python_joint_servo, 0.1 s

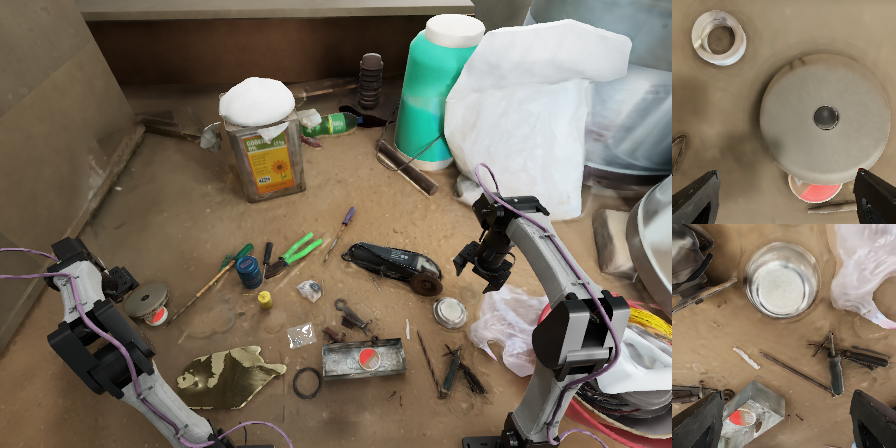R joints 3 111 107 -90 -5 48, 344 -279 200, -7 8 -99, -71 -71 -1, 66. L joints 42 125 109 -54 0 -4, 372 650 124, 25 22 -94, 72 -69 3, 68. Camera -61 72 916, 64 -2 -77, -3 -100 -1
right.servo_j([0.052, 1.934, 1.869, -1.575, -0.084, 0.832])
right.gripper.move(0.066)
left.servo_j([0.736, 2.187, 1.896, -0.943, 0.002, -0.075])
left.gripper.move(0.068)

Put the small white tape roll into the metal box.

right.servo_j([0.042, 1.926, 1.862, -1.587, -0.084, 0.827])
right.gripper.move(0.065)
left.servo_j([0.766, 2.367, 2.120, -1.023, -0.038, -0.161])
